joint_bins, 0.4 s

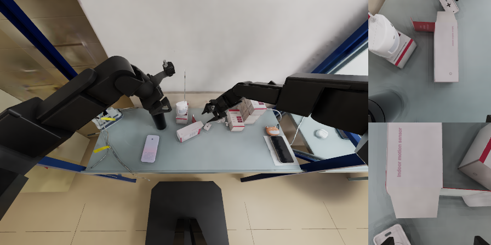R joints -63 28 96 -65 -5 48 -16, 563 -97 103, -8 59 -81, 86 45 24, 50. L joints 44 -39 -50 115 61 -4 -78, 499 93 302, 24 -46 -86, -89 -46 0, 73. Torso joints 0. Base. Camera 220 26 627, 51 -1 -86, -1 -100 0

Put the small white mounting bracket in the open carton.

102 91 179 166 212 148 45 132 140 123 111 130 133 135 139 191 128 128 128 128
